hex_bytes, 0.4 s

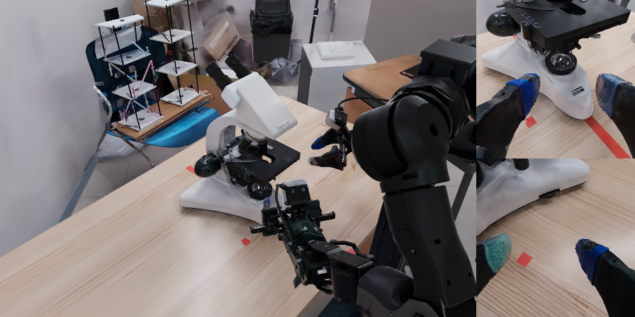R 195 643 859, -84 51 19, 20 -4 98, 57. L 87 586 626, -22 17 96, 97 -2 23, 47. Camera 768, 0 61 79, 100 0 0

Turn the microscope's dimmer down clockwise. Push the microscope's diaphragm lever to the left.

7B88C1A7A7B0747867A9C7628C58F78108D0845C99
